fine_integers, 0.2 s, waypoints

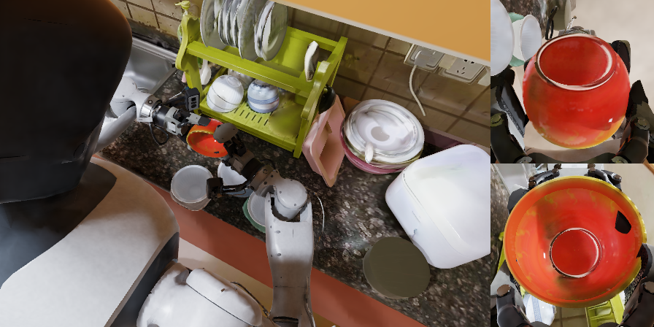R 369 -3 206, 20 97 13, 4 -14 99, 107. L 366 23 208, 14 -97 -18, 4 -18 98, 101. Camera 10 -297 850, 44 25 -86, 50 -87 0
36896,-260,20567,2721,19890,22866,10734,36559,2258,20756,17480,1417,920,10114

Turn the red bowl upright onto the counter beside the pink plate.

36891,-283,20570,2730,19908,22849,6676,36553,2259,20756,17478,1397,925,8098
